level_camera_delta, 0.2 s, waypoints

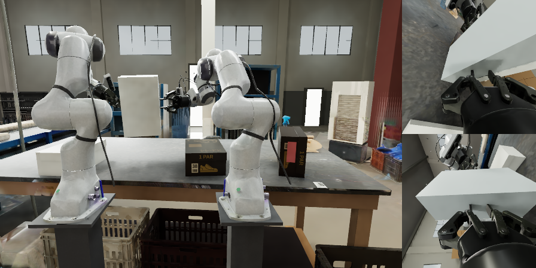R -228 94 1444, -85 6 -53, 1 99 10, 44. L -454 95 1413, 84 47 -27, 10 -63 -77, 44. Camera 437, 0 19 98, 100 0 0

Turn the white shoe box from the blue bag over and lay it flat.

R435562511482497504499 L506558519479502494501
